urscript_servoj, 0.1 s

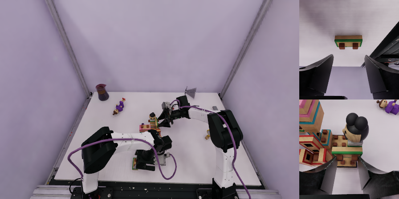R joints 17 117 78 -14 -67 -53, 383 -32 102, -7 95 -29, 100 8 0, 45. L joints -63 109 75 -68 -9 27, 155 97 54, 0 24 -97, -100 1 0, 70. Camera -126 16 825, 70 2 -71, 2 -100 -1
servoj([0.2994, 2.0478, 1.3555, -0.2395, -1.1736, -0.9187]) # right
rq_move(120) # right
servoj([-1.1022, 1.9086, 1.3082, -1.1929, -0.1509, 0.4708]) # left
rq_move(46) # left

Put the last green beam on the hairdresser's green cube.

servoj([0.2865, 2.0366, 1.3579, -0.2688, -1.1496, -0.9231]) # right
rq_move(255) # right
servoj([-1.0977, 1.9074, 1.3172, -1.2087, -0.1516, 0.4584]) # left
rq_move(44) # left
